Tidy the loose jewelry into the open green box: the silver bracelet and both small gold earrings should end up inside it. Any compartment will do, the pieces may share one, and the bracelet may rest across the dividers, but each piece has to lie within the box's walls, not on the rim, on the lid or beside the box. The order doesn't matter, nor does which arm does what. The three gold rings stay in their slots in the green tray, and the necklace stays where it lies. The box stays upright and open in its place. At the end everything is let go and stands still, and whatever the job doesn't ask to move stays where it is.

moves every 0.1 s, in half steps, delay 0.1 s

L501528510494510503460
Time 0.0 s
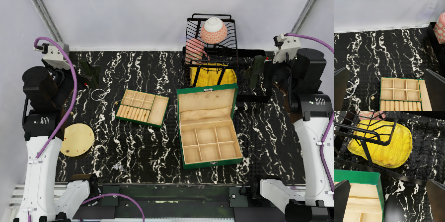C559 R573651377479536591598505521084 L436642378524508597597489477084

L503554517487522504460
L506598531477544511460
L508628540469564520481
L517644542465582527486
L525642531465592530495
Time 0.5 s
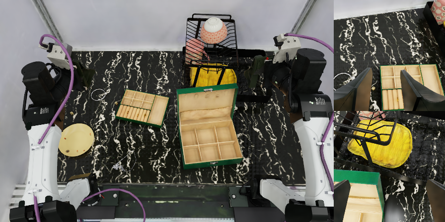C559 R573651377479536591598505521084 L434659385541526587591488461027

L530618518472598534500
L528596508483602537500
L525596506486602540500
L524612499483602540500
L524622490482602541500
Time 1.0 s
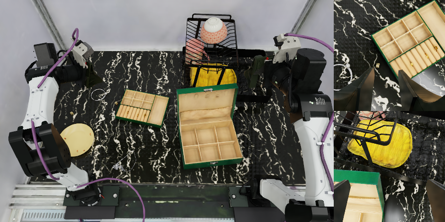C559 R573651377479536591598505521084 L435683396568555549562495421027

L527622487484602541500
L518624487489596542500
L508622489493590544500
L501610487496576538500
L497594492499564533500
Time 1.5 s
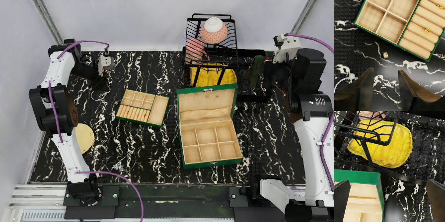C559 R573651377479536591598505521084 L438708402566575508512499401027

L496568487499548524500
L496550493500536517500
L497526489499524510500
L500512486496516504500
L501504484494510500500
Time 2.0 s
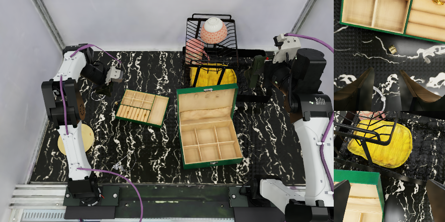C559 R573651377479536591598505521084 L437718403557582497492502400027

L504500482493506499500
L506502480490506499500
L506502477490504499500
L506502480492504497500
L504500484493502499500
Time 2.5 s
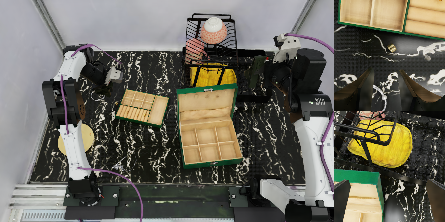C559 R573651377479536591598505521084 L437718402556583495490501401027

L504500490
L503500494
hold
hold
L501500504
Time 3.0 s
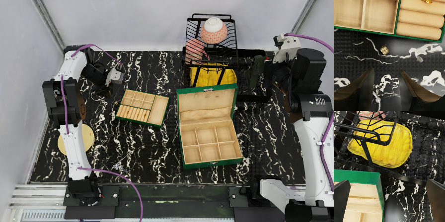C559 R573651377479536591598505521084 L438718400556582492489498401027

L501500504
hold
L501500504
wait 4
L507522504
L514540503
L518554501
L516550496
L508542500
L501536501
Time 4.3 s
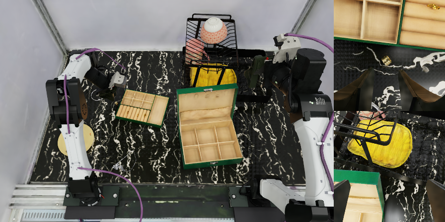C559 R573651377479537591598505521084 L441725401556582492487499401027

L499534499
L499534496
L500532494
L500530494
L499528493
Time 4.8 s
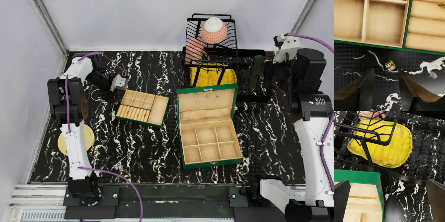C559 R573651377479537591598505521084 L440729402556583493488500401027

L499528493
L500524492
L500518492
L500512492
L499510490
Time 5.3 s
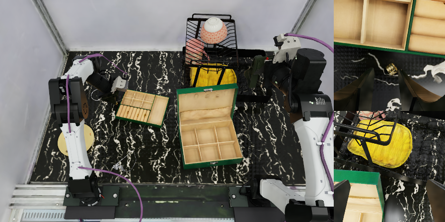C559 R573651377479537591598505521084 L440732402556583494488501401027

L500510489
L499508490
L500504494
hold
hold
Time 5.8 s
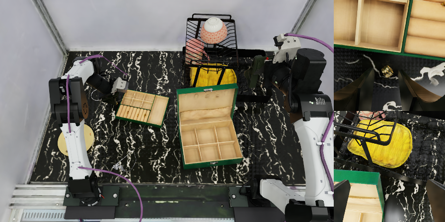C559 R573651377479537591598505521084 L441733401556582493489499401027

L501500499501500499473
L501500499501500499473
L503498500501500499484
L500498500501500499490
L500498500500500500490
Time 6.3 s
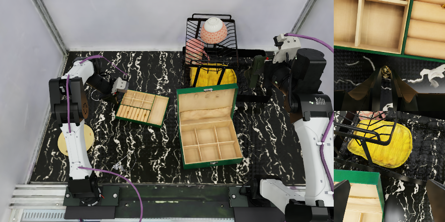C559 R573651377479537591598505521084 L441733401557582493489499401011

L500498500500500500490
L500482500
L499466499
L493440501
L490416501
L489406506
L487412499
L487434493
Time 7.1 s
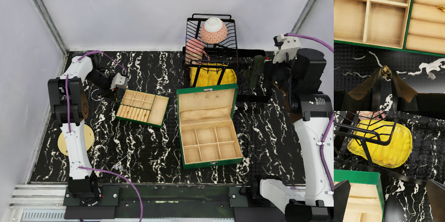C559 R573651377479537591598505521084 L441726402557582492489498401011

L487448493
L487456496
L489460500507502501490
L490460504508502500490
L489460506510502501490
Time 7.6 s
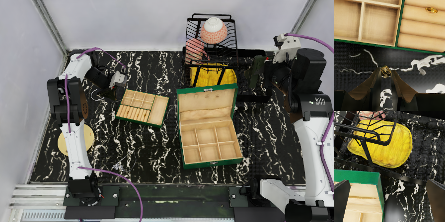C559 R573651377479537591598505521084 L441724400557581490489495401011

L490464507510502501490
L493474504507502501490
L497490500
L499504499
L499510499
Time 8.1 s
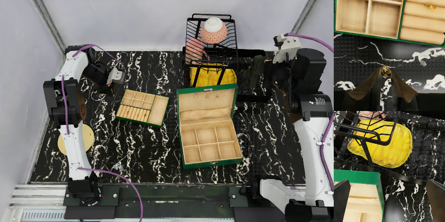C559 R573651377479537591598505521084 L440718401557582493489500401011

L500510500
L499510501
L500510500
L499510501
L499510501
L500510500
L499508501
L523504483
L545498466
L578486431500498503490
L603460408504498504490
L619434395511498506490
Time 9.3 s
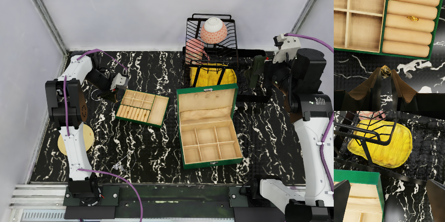C559 R573651377479537591598505521084 L447721390556582487487493401011

L620428394514494506490
L616442390511490506490
L615456385506488506490
L616464390504486507490
L622466395504484507490
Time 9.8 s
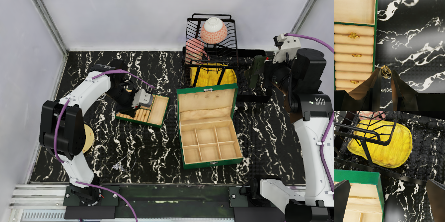C559 R573651377479537591598505521084 L471709365551585489482497402011

L630472401504484507490
L636476407503482506490
L644486418503480506490
L650490426503478506490
L663494448504476504490
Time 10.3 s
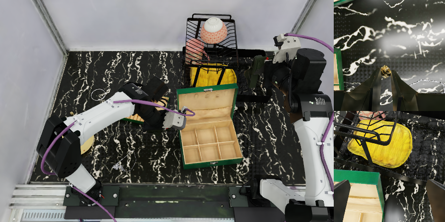C559 R573651377479537591598505521084 L497706342544589488480497402011

L675502463506478503490
L673518480504478501490
L664526489506480500490
L650534500504482499490
L639538506506484497490
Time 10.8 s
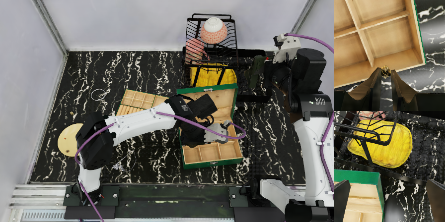C559 R573651377479537591598505521084 L529710334539591490483497401011

L613548511506486497490
L592560510504488499490
L557566508503490497490
L540568506504492493490
L528558503504494490490
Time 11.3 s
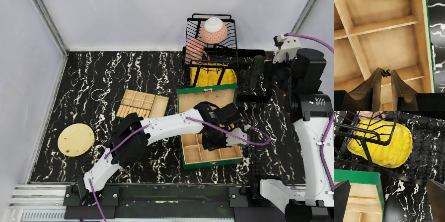C559 R573651377479537591598505521084 L542723336536593492488497401011

L524554501504496490490
L527544501504496490490
L527538501504496490490
L523526500504496490490
L520516500503498492490
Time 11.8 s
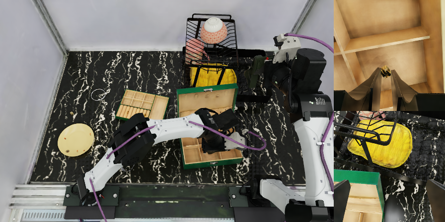C559 R573651377479537591598505521084 L543731337538592493488497401011

L518508499504498493490
L518504499504498493490
L518504499503498494490
L517504497503498494490
L514506497
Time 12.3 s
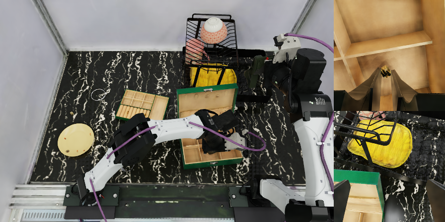C559 R573651377479537591598505521084 L544731337539592494488498401011

L510506499
L503504500
L499504501
L496502501
hold
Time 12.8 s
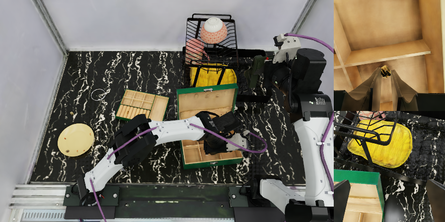C559 R573651377479537591598505521084 L546732336541591495489499401011

hold
L497500500500500500514
L499500499500500500511
L499500499500500500510
hold
L501496501
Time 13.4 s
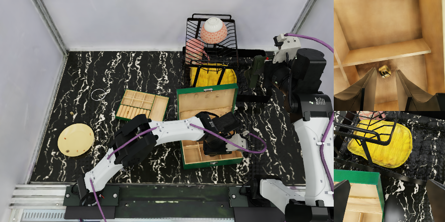C559 R573651377479537591598505521084 L545733336540591495489499401022

L501496501
L501468501
L501440501
L500400500500498500500
L500364500500496497500
L467362496500488497500
L432374489500480500500
L378398492500468503500
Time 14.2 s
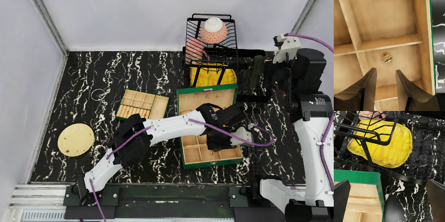C559 R573651377479537591598505521084 L545717336541591497493500400021

L347416503500460503500
L325444523499448501500
L325456545501442499500
L333466557503436494500
L340472561504434493500
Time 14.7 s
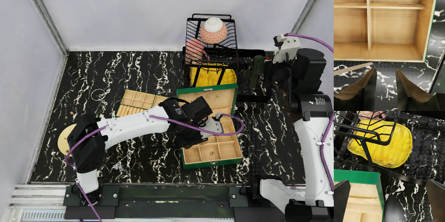C559 R573651377479537591598505521084 L511708338537593507522498402021

L343480564506432494500
L343484566506432494500
L343490569504432496500
L342494568506432497500
L340498569506434497500
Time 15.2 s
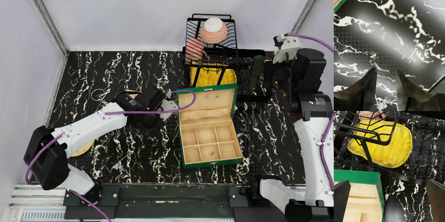C559 R573651377479537591598505521084 L479707350531592523563498422021

L340500566504436499500
L340502569504438499500
L343504569504442499500
L343508569504448501500
L346512569504454501500
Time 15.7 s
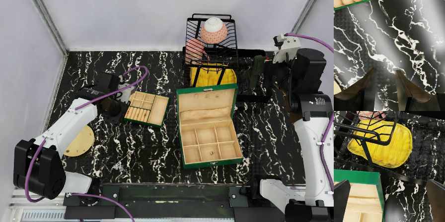C559 R573651377479537591598505521084 L445708364517592536592499460021

L347518571503460500500
L349518578503464500500
L352512583507476499500
L354508589511488500500
L367510582511500500500
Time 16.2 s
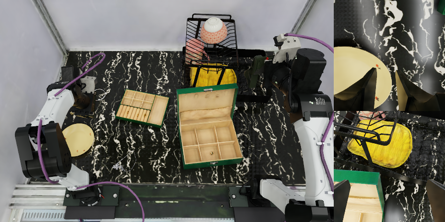C559 R573651377479537591598505521084 L414715376504593536600499491021

L378512574511508500500
L401510562511514500500
L415508554510516499500
L436504541508516500500
L452502534508514500500
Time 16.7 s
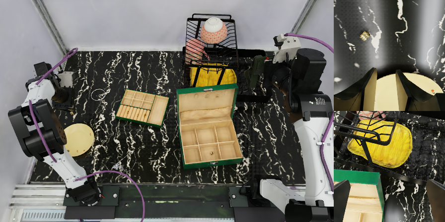C559 R573651377479537591598505521084 L393720385504593537600499493021

L473498521507512499500
L487492518507510499500
L493488516507510499500
L496486516507508499500
L496488513507508499500
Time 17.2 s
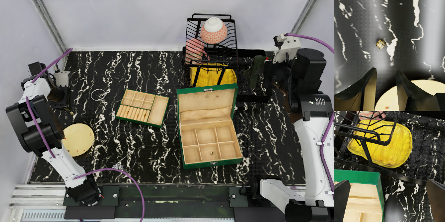C559 R573651377479537591598505521084 L390721387505593538600499490021

L496488513507506499500
L497490511506506500500
L497494508
L499498504
hold
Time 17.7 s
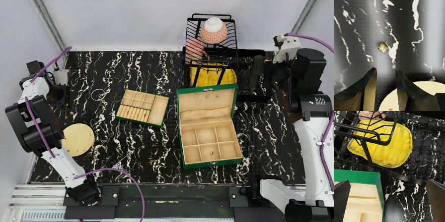C559 R573651377479537591598505521084 L390719388506591540599499487021

hold
hold
L497522500500514500506
L496540501500530500506
L497540500499528499500
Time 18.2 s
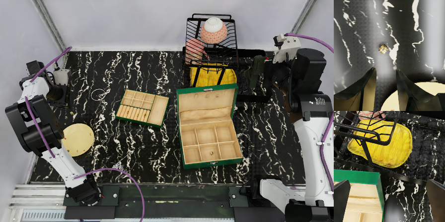C559 R573651377479537591598505521084 L389721389508591541598499482027

L500544497499534499500
L504540499500534500500
L504538499500536500500
L506530497500526500500
L506528494499524499500
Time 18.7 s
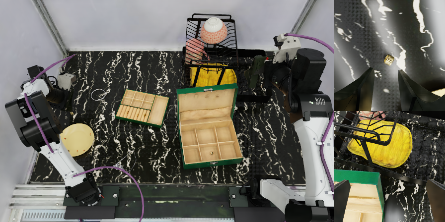C559 R573651377479537591598505521084 L388729389515591538593499464027

L506522494500520497500
L507524493500520497500
L507526493499520499500
L508524494499520499500
L510524493499520499500
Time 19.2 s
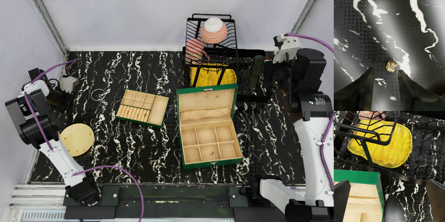C559 R573651377479537591598505521084 L388732390519591537589500454027

L508522492497516497500
L508514492497510497500
L508508492497506497500
L508504492
L508502492
